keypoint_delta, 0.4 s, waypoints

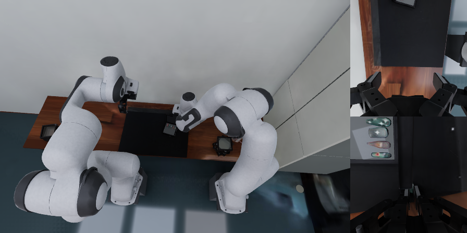R 81 1135 554, 1 100 -1, 25 1 97, 8. L -257 845 526, -2 100 1, -7 1 -100, 85. Camera 1156, 1 88 47, 100 -1 0

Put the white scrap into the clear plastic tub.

R498509505500500510496499494 L500500500500500496500500505
